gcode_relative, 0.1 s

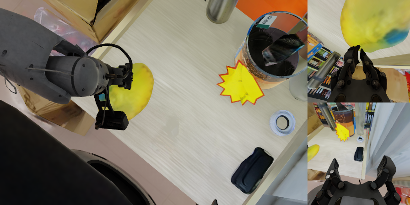R 252 -244 143, 96 14 -26, 15 -99 2, 121. L 339 151 31, 40 -18 -90, -49 78 -38, 0. Camera 210 -40 1023, 12 10 -99, 63 -78 0

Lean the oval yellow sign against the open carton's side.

T2 G91 G1 X-0.8 Y0.2 Z-3.8
